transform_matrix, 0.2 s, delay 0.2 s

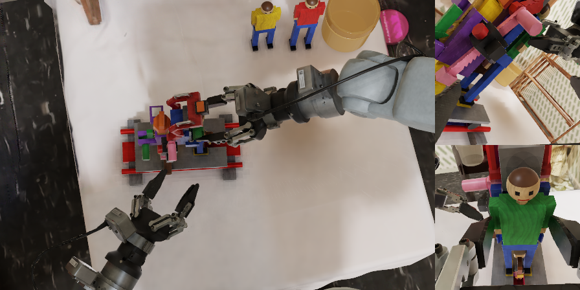R 431 -22 195, 17 85 -49, 98 -19 0, 54. L 359 31 150, 68 -73 4, -52 -44 73, 100. Camera 107 33 1359, 23 -6 -97, -25 -97 0
right matrix: 0.090 0.982 0.168 0.431 0.483 -0.191 0.855 -0.022 0.871 0.004 -0.491 0.195; gripper: 0.054
left matrix: 0.520 -0.517 0.680 0.359 0.518 -0.442 -0.733 0.031 0.679 0.733 0.038 0.150; gripper: 0.100

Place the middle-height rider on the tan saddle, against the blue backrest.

right matrix: 0.092 0.981 0.171 0.431 0.482 -0.194 0.855 -0.021 0.872 0.004 -0.490 0.192; gripper: 0.012
left matrix: 0.520 -0.518 0.679 0.360 0.517 -0.442 -0.733 0.031 0.680 0.732 0.038 0.150
